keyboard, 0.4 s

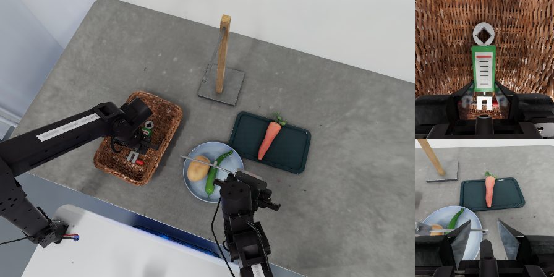R 117 675 99, 30 69 67, 92 0 -40, 49. L -230 776 219, -1 100 1, 93 1 -36, 36. Camera 805, 0 95 30, 100 0 0

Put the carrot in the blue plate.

R> d49 f47 w77 e4 x1 L> d1 r68 s7 i17 e1 l8 x36
